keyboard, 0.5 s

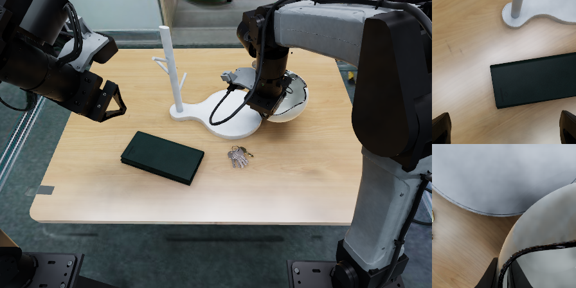R 111 479 411, 8 99 6, 55 -10 83, 9. L -218 351 337, 23 88 43, 88 0 -48, 82. Camera 556, -1 83 56, 100 2 0

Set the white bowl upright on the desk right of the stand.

R> d25 f2 w11 e10 x9 L> d49 f28 s2 e6 j1 x1
